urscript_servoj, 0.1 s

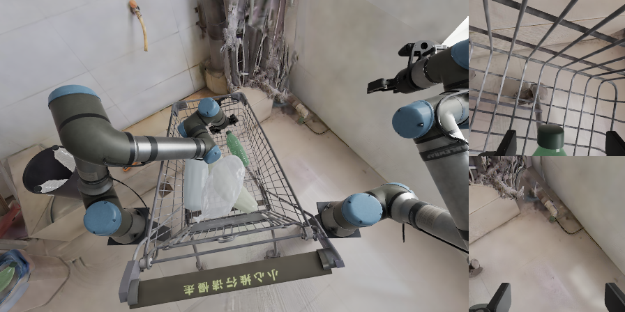R joints -74 -54 -112 -78 82 16, 372 -544 842, 49 -1 -87, -3 -100 0, 87. L joints 31 -64 110 -154 -83 -80, 477 17 478, 30 -21 -93, 33 -89 31, 83. Camera -149 -21 1429, 44 0 -90, -3 -100 -2
servoj([-1.2834, -0.9351, -1.9537, -1.3546, 1.4386, 0.2823]) # right
rq_move(1) # right
servoj([0.5458, -1.1183, 1.9168, -2.6919, -1.4459, -1.3912]) # left
rq_move(12) # left

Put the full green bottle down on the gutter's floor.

servoj([0.4495, -1.2038, 1.9507, -2.5981, -1.4893, -1.5248]) # left
rq_move(13) # left
